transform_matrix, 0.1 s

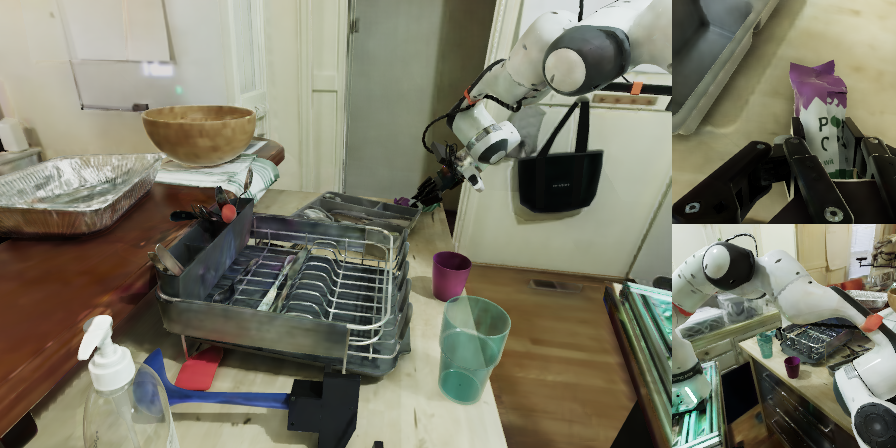R 603 -455 24, 69 21 -70, 37 -92 9, 29. Camera 385 621 465, 37 -82 -44, -91 -42 3
matrix: 0.624 0.374 0.686 0.603 0.320 -0.923 0.213 -0.455 0.713 0.087 -0.696 0.024; gripper: 0.029

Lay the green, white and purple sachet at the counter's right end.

matrix: 0.604 0.378 0.702 0.617 0.321 -0.921 0.220 -0.459 0.730 0.092 -0.678 0.023; gripper: 0.000
